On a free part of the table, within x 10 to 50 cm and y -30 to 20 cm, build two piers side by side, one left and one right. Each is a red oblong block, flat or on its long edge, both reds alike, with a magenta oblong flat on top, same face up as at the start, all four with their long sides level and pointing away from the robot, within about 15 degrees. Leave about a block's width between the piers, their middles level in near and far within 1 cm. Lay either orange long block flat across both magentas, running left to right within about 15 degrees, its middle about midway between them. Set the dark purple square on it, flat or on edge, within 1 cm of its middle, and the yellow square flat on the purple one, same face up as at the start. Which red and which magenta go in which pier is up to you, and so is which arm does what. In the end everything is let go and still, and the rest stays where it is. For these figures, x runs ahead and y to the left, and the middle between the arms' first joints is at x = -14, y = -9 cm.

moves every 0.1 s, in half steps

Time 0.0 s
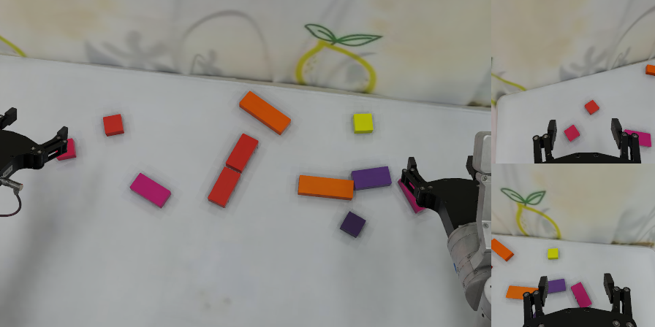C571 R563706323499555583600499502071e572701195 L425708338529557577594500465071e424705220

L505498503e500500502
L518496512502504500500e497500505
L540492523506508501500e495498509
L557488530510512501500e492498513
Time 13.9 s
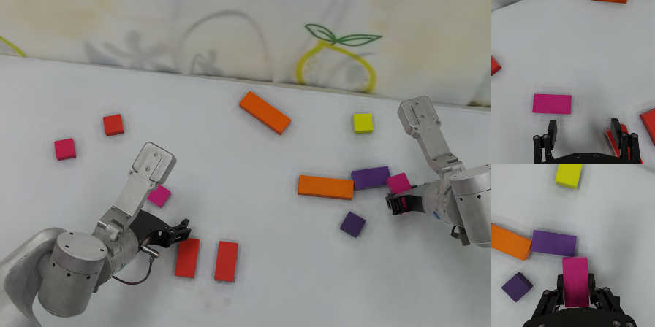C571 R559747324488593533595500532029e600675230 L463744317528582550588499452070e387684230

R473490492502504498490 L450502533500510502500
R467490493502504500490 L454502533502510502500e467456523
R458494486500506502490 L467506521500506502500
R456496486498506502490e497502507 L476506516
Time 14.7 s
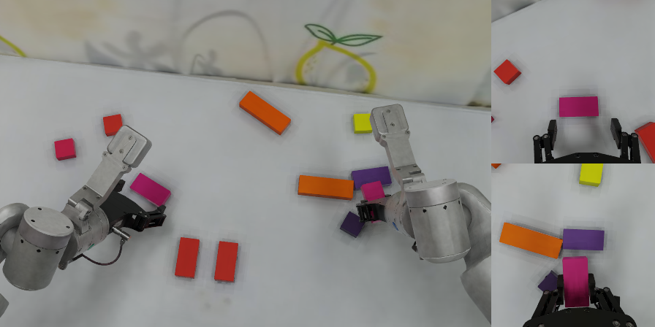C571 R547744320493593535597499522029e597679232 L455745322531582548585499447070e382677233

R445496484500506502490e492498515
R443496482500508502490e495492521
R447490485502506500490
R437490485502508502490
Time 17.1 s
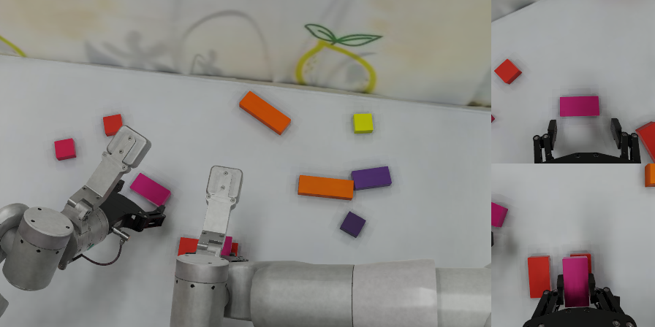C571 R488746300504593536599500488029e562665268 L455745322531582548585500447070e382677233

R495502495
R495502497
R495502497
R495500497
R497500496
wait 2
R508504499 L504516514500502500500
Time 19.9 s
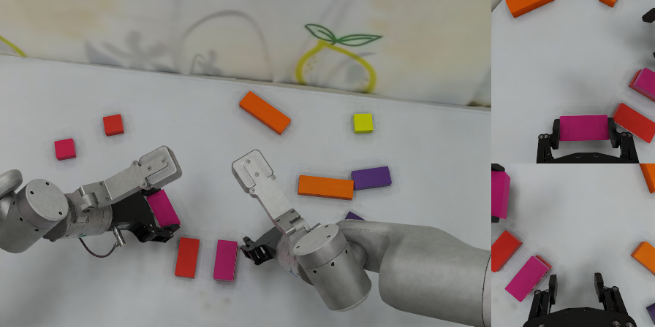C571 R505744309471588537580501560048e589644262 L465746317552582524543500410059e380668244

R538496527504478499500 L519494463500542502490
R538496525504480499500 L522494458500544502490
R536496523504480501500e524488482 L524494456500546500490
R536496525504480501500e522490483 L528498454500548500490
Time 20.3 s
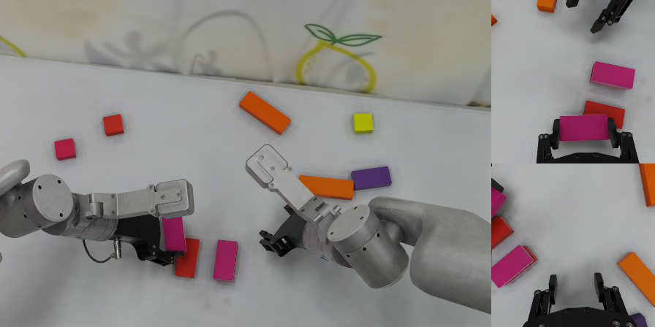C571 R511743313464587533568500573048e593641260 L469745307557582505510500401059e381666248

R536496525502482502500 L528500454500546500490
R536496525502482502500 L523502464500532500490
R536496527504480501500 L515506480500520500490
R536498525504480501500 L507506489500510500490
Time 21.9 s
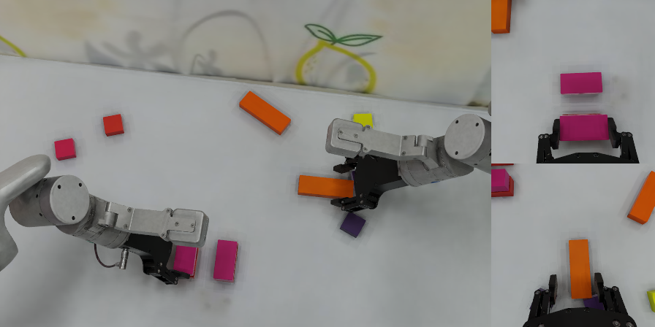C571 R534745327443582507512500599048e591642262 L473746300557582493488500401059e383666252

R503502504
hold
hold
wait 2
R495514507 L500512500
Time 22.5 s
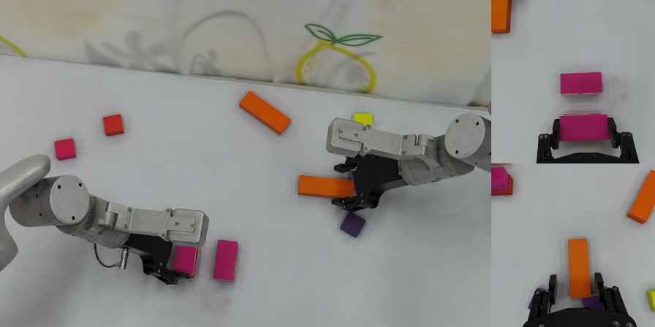C571 R534745328443582507512500599048e590643262 L473746301557582493488500401059e383666252

R490530512 L498524500
R479540507 L498526498
R474542504 L500520498
R478530501 L500510500500500500514
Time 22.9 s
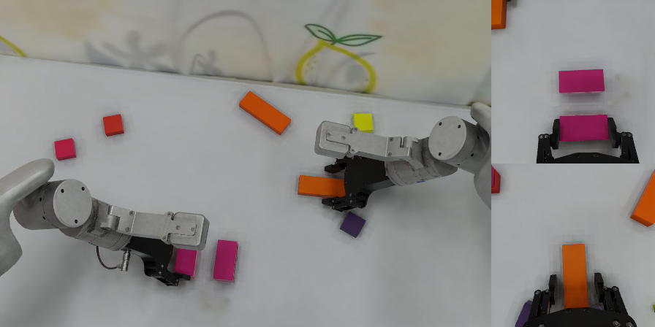C571 R531752329443582506511500599048e585648264 L473750300557582493488500401060e384667252

R486518500 L500504500500500500513
R494506503500500500473 L494486501500500500510
R498500502500500500473 L488470504
R500496502500500500482 L449458527500498498500
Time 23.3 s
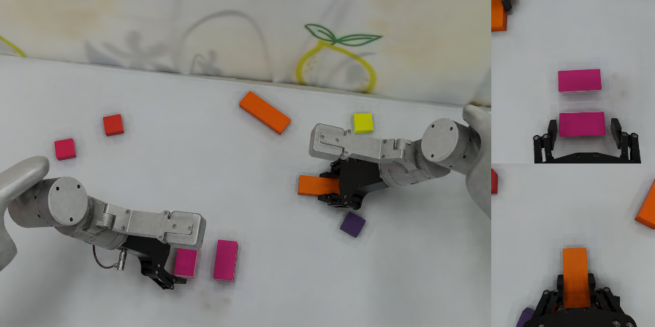C571 R530754329443582506511500599029e584649265 L471746301558581492487500401070e382665252

R500496502500500500492 L414454547499498496500
R500486500500500500492 L384468565501496496500
R498474500502502500492 L376480568
R483464492 L389494558500496498500
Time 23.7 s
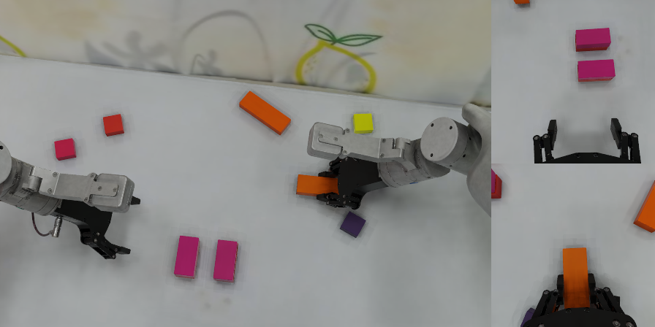C571 R528751329443582507512500599029e586647264 L449740311560579492487500401070e379660250

R469458482 L410498551
R447462467 L444502534
R431466457e519484489 L473504520
R411470444e513492492 L489502510
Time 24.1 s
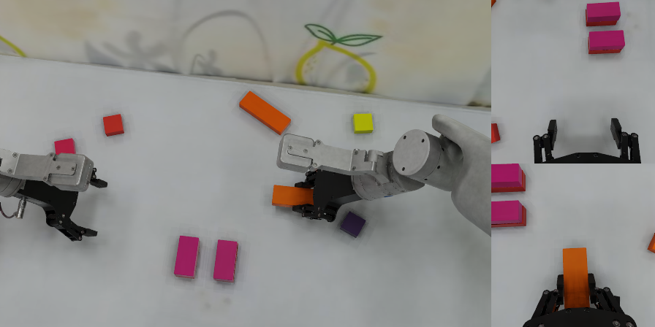C571 R516745321444583507512499599029e589642263 L439741317561579492488500401070e379660251

R398474438 L497500505e499486508
R389480429 Le497484508
R383482428 L494500503
R389488431 L496498503
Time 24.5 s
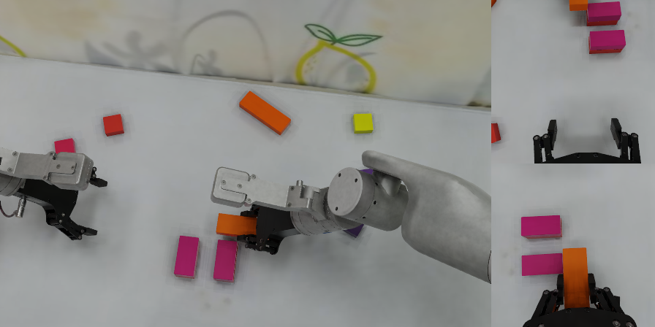C571 R495742309444582508513499599029e587642264 L439741317561579493488500401070e379658253

R397496432e473534512
R428502450e480534505
R452506464
R482504484
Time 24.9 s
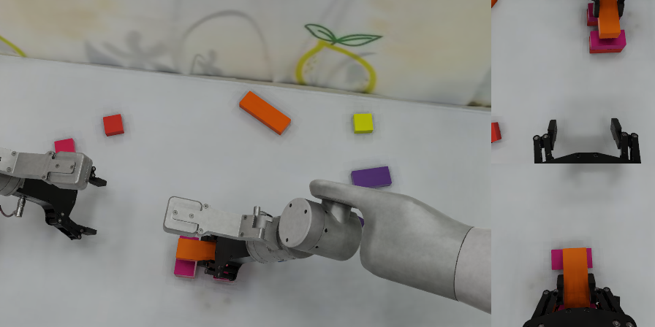C571 R482742301443582508512499599029e583647266 L439741317561579493488500401070e379658252

R491500491 Le499490506
Le499490506
hold
hold
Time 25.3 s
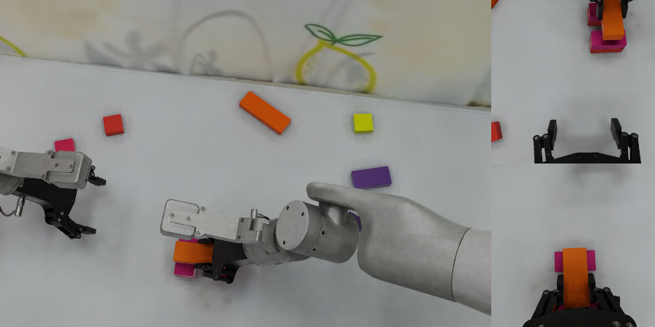C571 R482742300443582507512499599029e583647266 L439740318561579493488500401070e379657253

hold
hold
hold
hold
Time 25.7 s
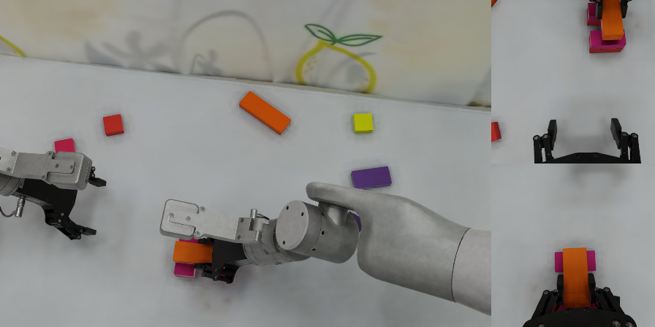C571 R482742300443582507512499599029e582647266 L439741317561579493488500401070e379657253

hold
R504512501
R506524501
R508526501
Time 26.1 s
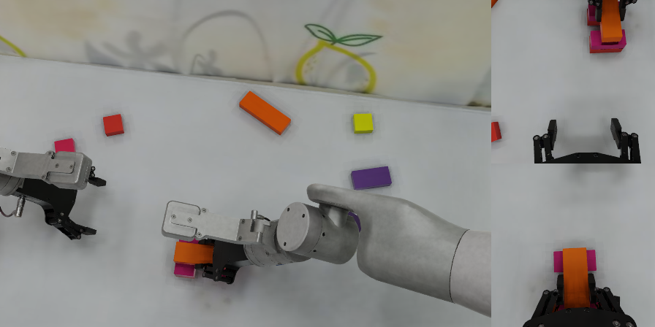C571 R482744300443582507512499599029e582648266 L439741317561579493488500401070e379657253

R504520499
R502512502500500500515
R504506501500500500515
R508492503500502498511
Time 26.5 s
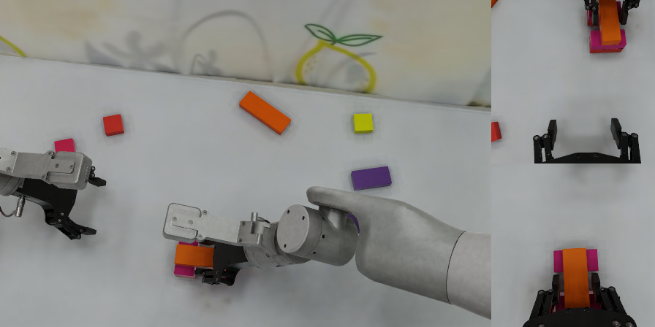C571 R482746300443582507512500599042e582649266 L439741317561579493488500401070e379657253

R511482505499504496500
R544472514499514492500
R578472519498522488500
R609480527498526486500
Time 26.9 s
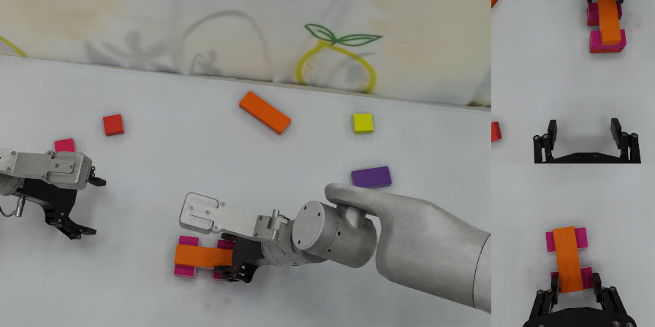C571 R492742301450586511523501597043e588645263 L439741317561579493488500401070e379657253

R623486527498526486500e570486450
R631496528498526488505e567492444
R629502524497526490505
R630506522496524488500
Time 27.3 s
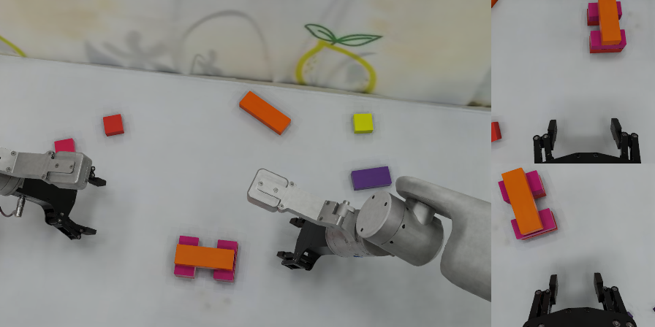C571 R517741306460590517539500592047e600642253 L439741317561579493488500401070e379657253

R629506524496522488500
R619508523496520488500
R608510523497518490500e527502464
R575510516497512494500e518508473
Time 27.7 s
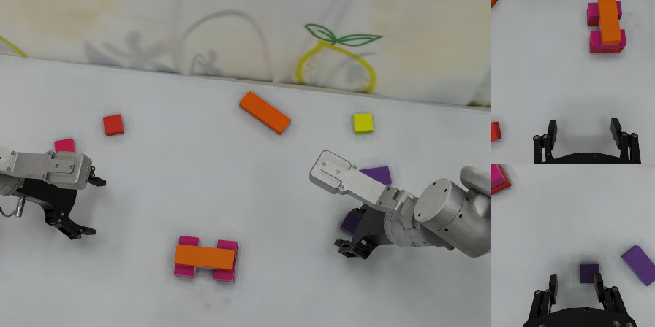C571 R538743310468593519550500587047e606640246 L439741317561579493488500401070e379657253

R548512507497510496500
R523508503
R513502504
R508502503
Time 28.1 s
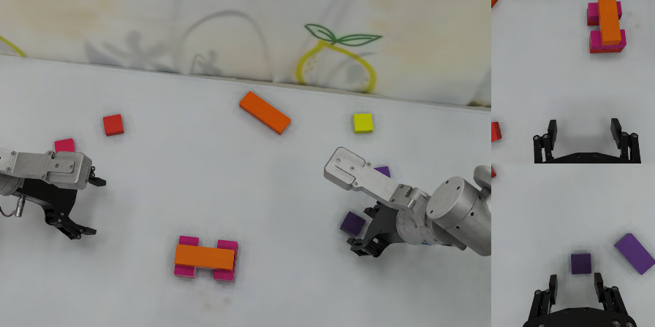C571 R542744310469593519552500585047e607641245 L439741317561579493488500401070e379657253

R507502503
R506502501
R506500501
R504500501
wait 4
R499518508
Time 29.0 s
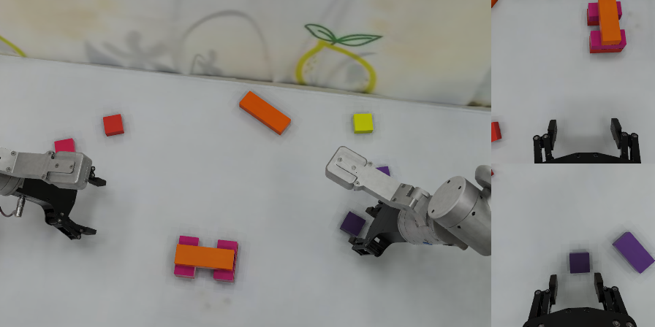C571 R543744311470593519553500585048e607642245 L439741317561579493488500401070e379657253

R496536517
R488548514
R483550508
R484536502
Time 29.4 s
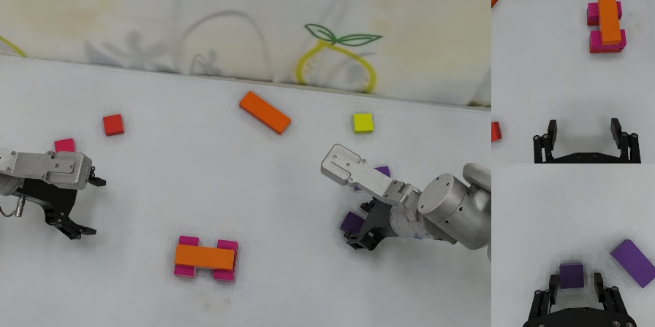C571 R542752314470593519553499585048e603645249 L439741317561579493488500401070e379657253

R488522498
R494510499500498500473
R496502499500498500473
R495500497500500502483
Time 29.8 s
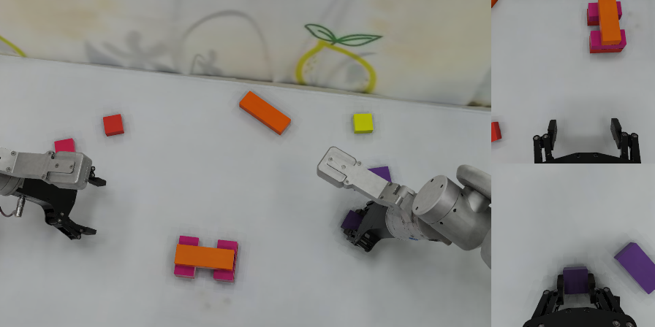C571 R541754314470593519553499585029e602646250 L439741317561579493488500401070e379657253

R495498497500500502492
R495486497498498500492
R493472497498496500492
R463452495502488502490
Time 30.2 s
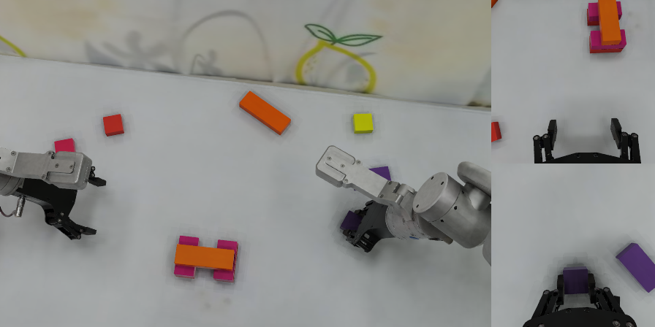C571 R540751313469594517551500586029e602645250 L439741317561579493488500401070e379657253

R436442489502480500490
R402448482502474502490
R380456479502472502490e467508535
R373468472500472502490e457518540
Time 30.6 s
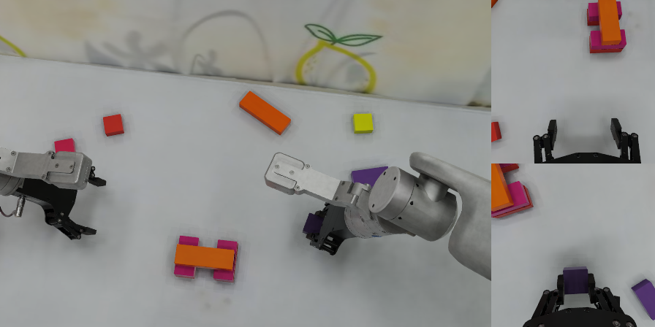C571 R521742310467594513536499593029e598643255 L439741317561579493488500401070e379657253

R368478466498474502490
R370486464500476500490
R366484467500476502490
R378490467498478502490
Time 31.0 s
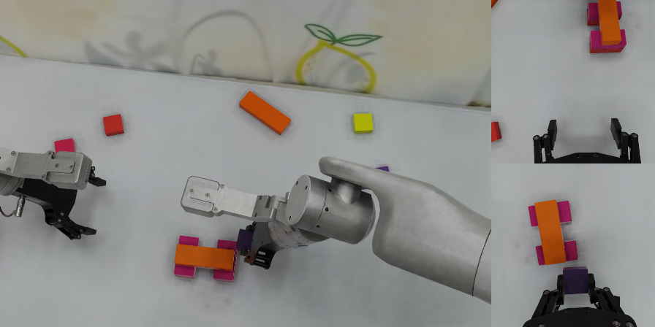C571 R496739303466594507520500598029e586646264 L439741317561579493488500401070e379657253

R393494475500480502490
R426500480500486502490e452518521
R454504486500492502490e469516510
R479504493
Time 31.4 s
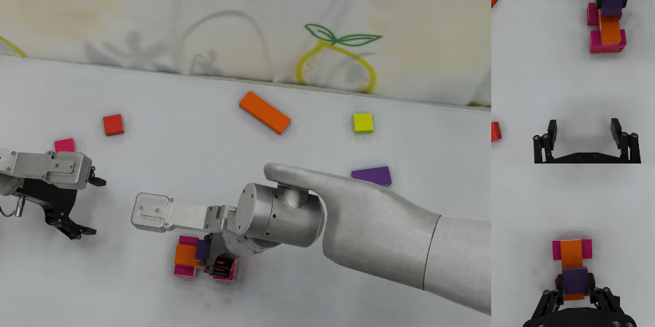C571 R484739300464593504512500599029e577649269 L439741317561579493488500401070e379657253

R492500497
hold
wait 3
R496512499
R495526497
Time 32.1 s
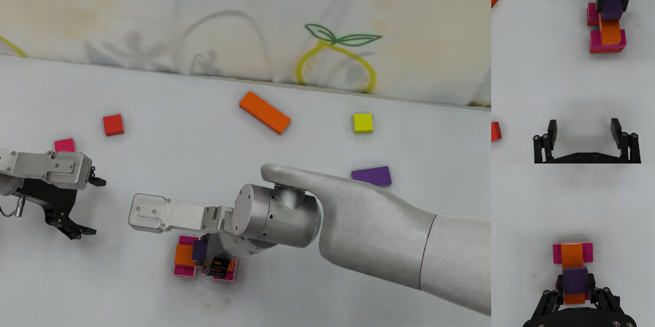C571 R483740300464593505512500599029e576649269 L439741317561579493488500401070e379657253

R499526494
R499518496
R500508498500500500515
R500504498500500498515
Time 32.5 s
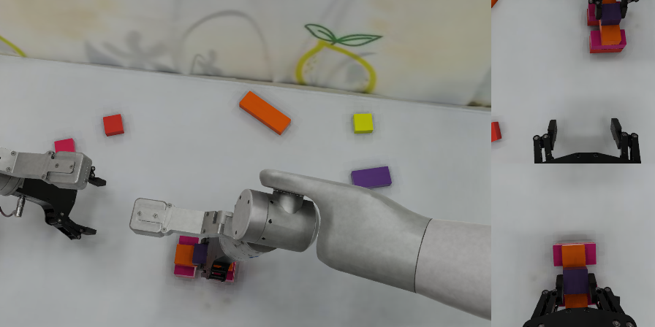C571 R483743300464593504512500599036e576651269 L439741317561579493488500401070e379657253

R500490500500504500511
R502478502500506502500
R514472510501518506500
R525472519503528508500
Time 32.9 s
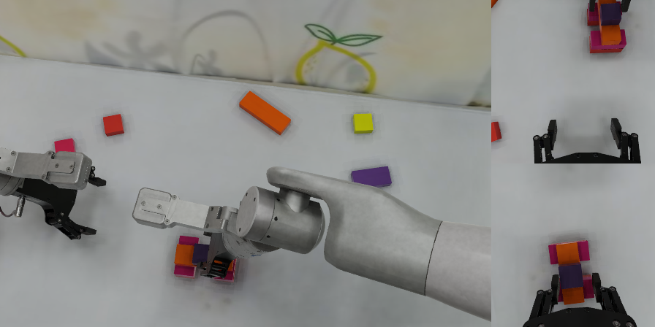C571 R484739302463592509522499598042e579652267 L439741317561579493488500401070e379657253

R538482525501534508500
R547490530501538510500e548518465
R558496538503542510506
R563496544505544509506
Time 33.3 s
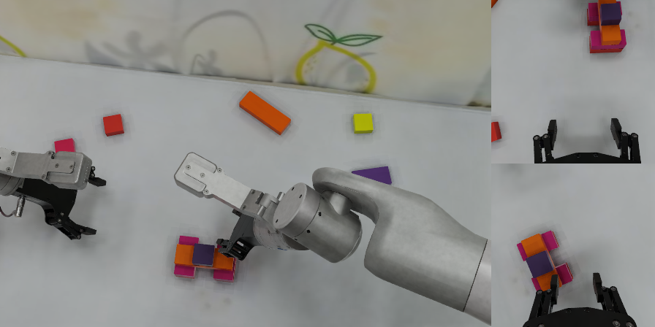C571 R494736310461589523549499587046e588656260 L439741317561579493488500401070e379657253

R570502549506546511500
R578506551506548511500
R591510560507554509500
R598512567510556511500
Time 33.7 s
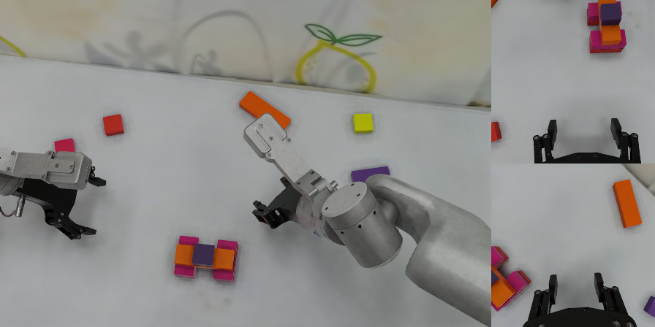C571 R510736323466584543578499563048e596661250 L439741317561579493488500401070e379657253

R603518570509556509500
R609522571509556507500
R605524572511554505500
R607526572510554503500e491538481
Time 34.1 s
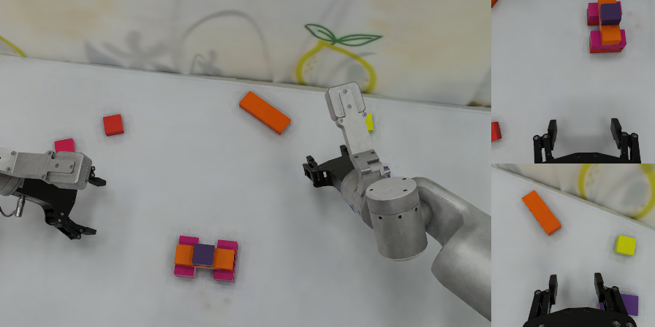C571 R533739340484578560596499527048e598666245 L439741317561579493488500401070e379657253

R590528564510546503500e484538488
R574532552508538503500
R547526534504524501500
R523518519502512502500
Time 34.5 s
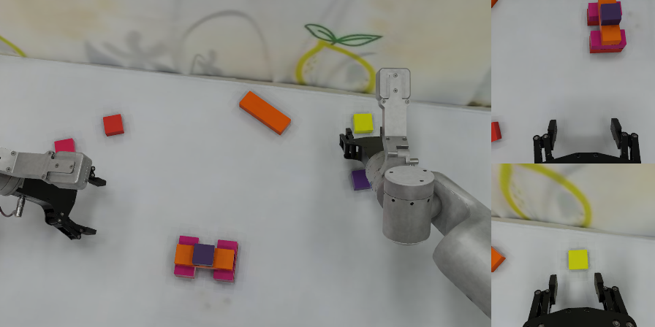C571 R546744349498574567600500503048e595671244 L439741317561579493488500401070e379657253

R507510507
R502504502
hold
hold
R498514516
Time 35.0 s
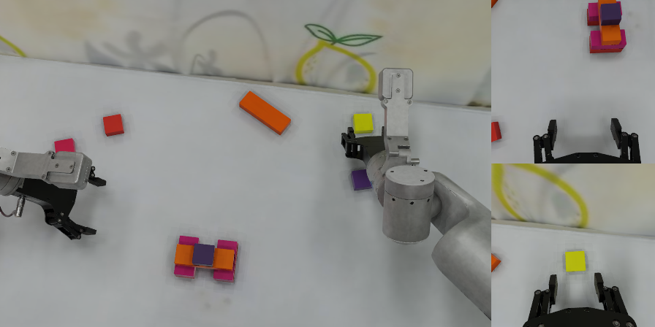C571 R547746350498574567600500502048e593672245 L439741317561579493488500401070e379657253

R500528530500498500500
R501534534
R501534536
R497522525
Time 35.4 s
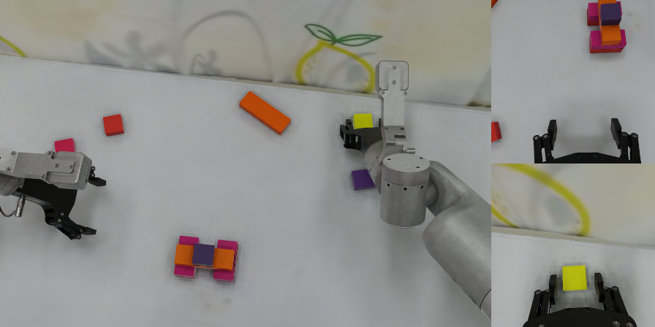C571 R547753357498574567600500503048e588674248 L439741317561579493488500401070e379657253

R496510515
R499502508502500500473
R500498502500500500473
R500498498500498500482
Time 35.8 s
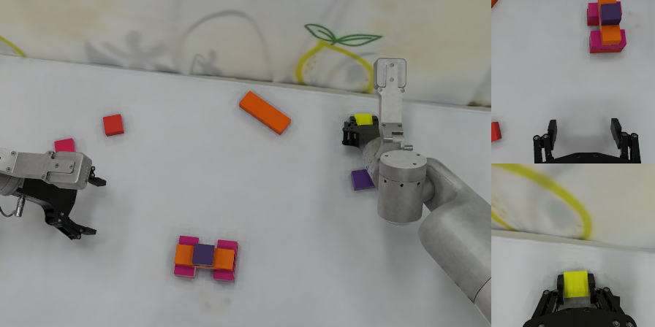C571 R547754358498574567600500503029e587674249 L439741317561579493488500401070e379657253

R500498498500498500492
R500486498500496498492
R498472498500494498492
R482454484500478500490
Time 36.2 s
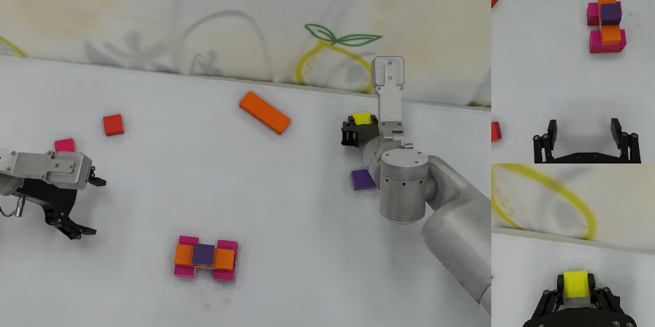C571 R545750357494575566600500509029e589672249 L439741317561579493488500401070e379657253

R465444469500460500490
R453450454502450498490
R441458444502448498490e541472478
R427468430500446500490e531478479
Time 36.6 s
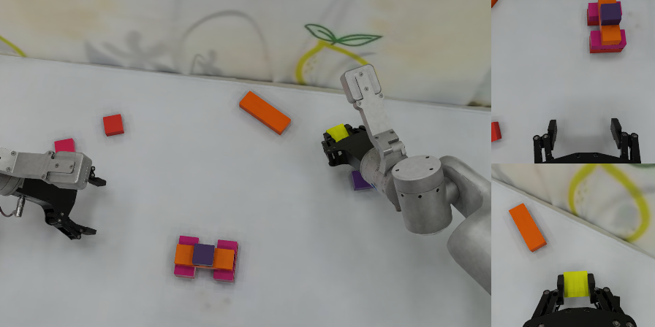C571 R532741346470574560590500544029e597666246 L439741317561579493488500401070e379657253

R420472425500446502490
R415476417502444500490
R409476416502444498490
R405478413500446498490
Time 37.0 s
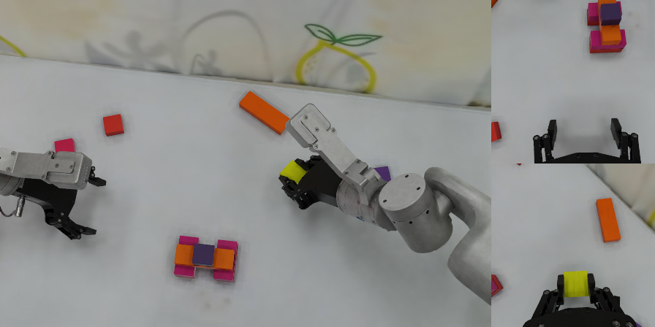C571 R513737328449574543564500577029e600662246 L439741317561579493488500401070e379657253

R403480413500446500490
R398484412500446500490
R396484412502448500490e475504526
R401486417502452502490e469510527
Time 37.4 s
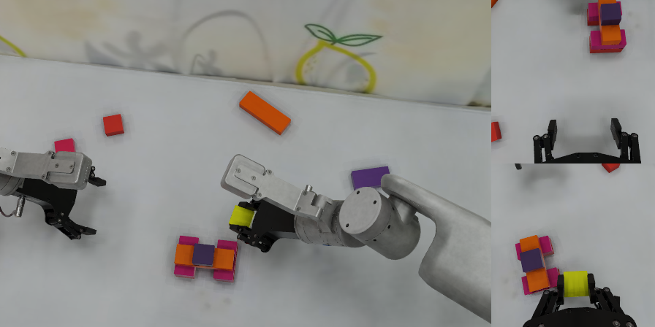C571 R493735310437575521531499595029e597660250 L439741317561579493488500401070e379657253

R408492422498458502490
R439500444500470500490
R461500469502482500490
R484502486500492500490
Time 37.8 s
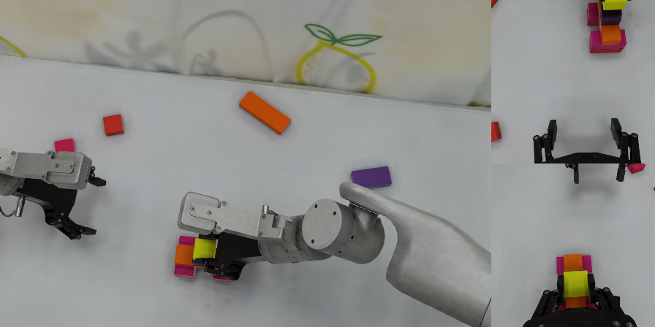C571 R482734300433574508512500599029e592661254 L439741317561579493488500401070e379657253

R493500497
hold
hold
hold
R502512500
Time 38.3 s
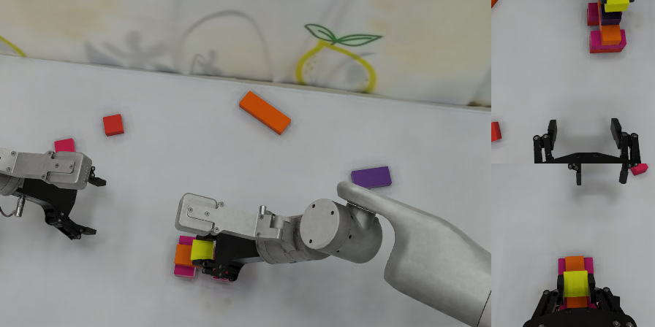C571 R482735300433574508512500599029e591661255 L439741317561579493488500401070e379657253

R500524502
R500526498
R499520496
R500510498500500500515
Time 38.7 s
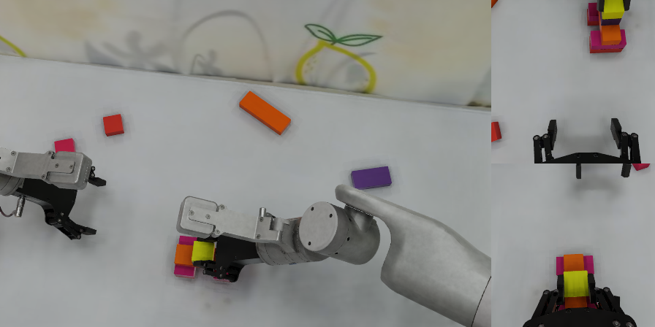C571 R481738300433574508511500599030e590662255 L439741317561579493488500401070e379657253

R500504498500500500515
R502490498500502500511
R502478498
R522454497
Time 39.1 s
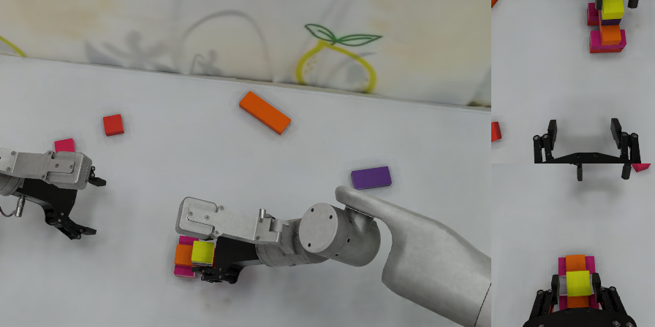C571 R482736299433574508512500599042e592661254 L439741317561579493488500401070e379657253

R542438498
R563450501
R572468498
R558488498
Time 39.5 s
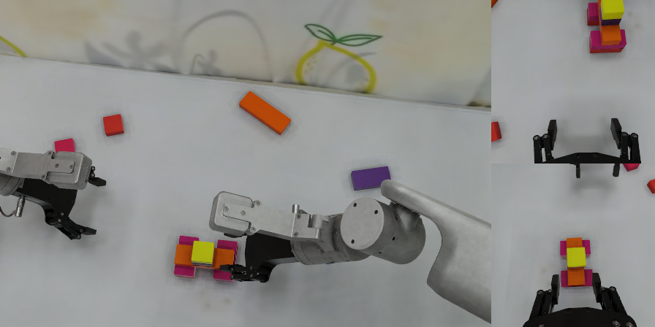C571 R493727298433574508512500599042e600655249 L439741317561579493488500401070e379657253

R536500501
R516504498
R508502499
hold
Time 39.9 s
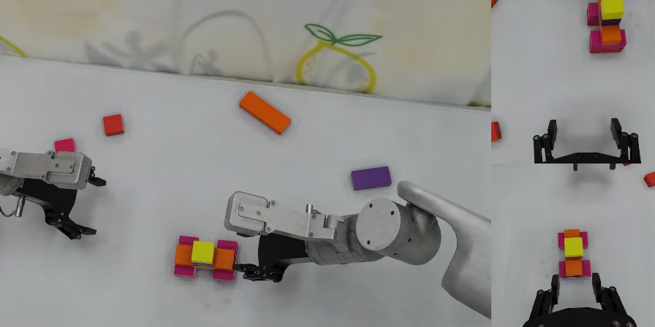C571 R496728298433574509512500599042e602654247 L439741317561579493488500401070e379657253

hold
hold
hold
hold
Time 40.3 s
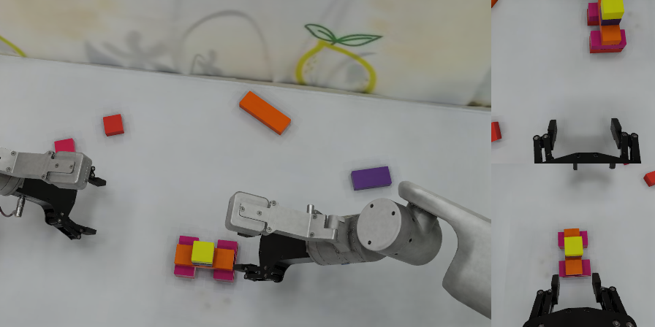C571 R497728298433574509512500599042e602654247 L439741317561579493488500401070e379657253

hold
hold
hold
hold
